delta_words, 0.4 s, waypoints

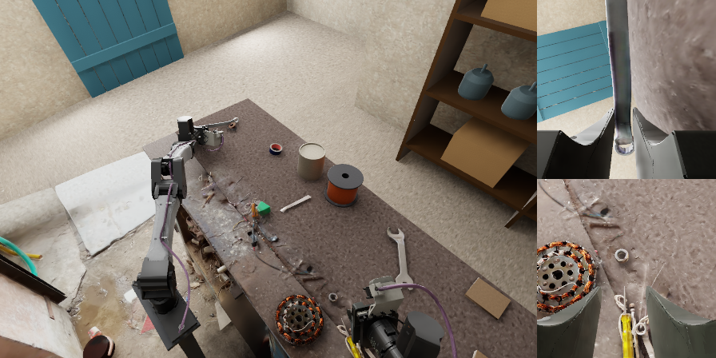R 207 706 266, -19 41 89, 98 0 21, 41. L -331 811 1099, 13 32 94, -2 95 -32, 16. Camera 845, 0 72 70, 100 0 0

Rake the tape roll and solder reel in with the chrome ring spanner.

R right 0 tipaway 0 open 1 L right 25 down 2 near 17 tipaway 1 cw 25 tipleft 1 close 16
